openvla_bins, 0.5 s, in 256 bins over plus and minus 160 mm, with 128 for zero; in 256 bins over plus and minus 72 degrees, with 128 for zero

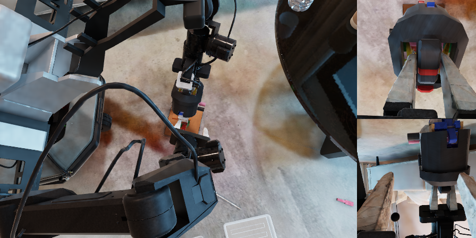R 42 25 742, 17 -50 85, -96 -27 3, 70. L 30 -106 769, -8 61 78, -97 -22 8, 29. Camera 987, 0 -33 -94

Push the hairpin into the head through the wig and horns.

128 128 128 128 128 128 178 130 116 113 128 128 127 70
